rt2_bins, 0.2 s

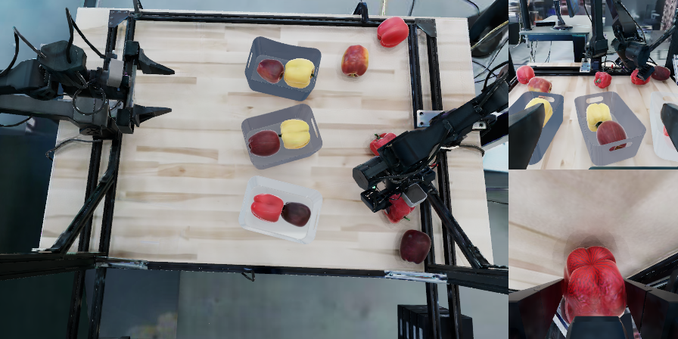R -189 -345 37, -52 -30 -80, 50 -87 0, 61. L 2 221 281, 1 -99 -17, -100 -1 0, 80. Camera -309 25 959, 21 1 -98, 3 -100 0

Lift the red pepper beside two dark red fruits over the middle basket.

0 128 128 138 128 128 128 192 128 128 128 128 128 128 0
